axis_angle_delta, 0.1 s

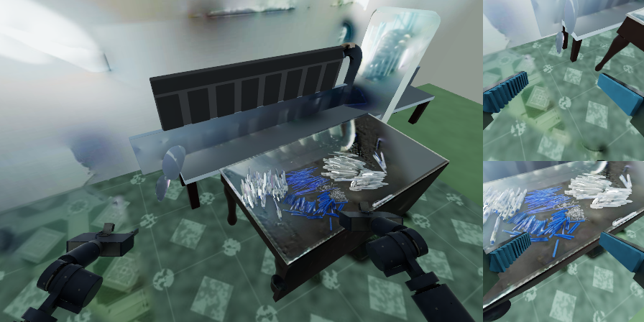R 635 -415 143, 74 -1 -68, 0 -100 2, 91. L 577 411 92, 74 0 -67, -1 -100 0, 92. Base. Camera 150 1 846, 73 -1 -68, 0 -100 2

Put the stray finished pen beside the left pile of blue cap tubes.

left position: 0.0 0.0 0.0; gripper: 9.2
base: 1.0 -0.2 1.1
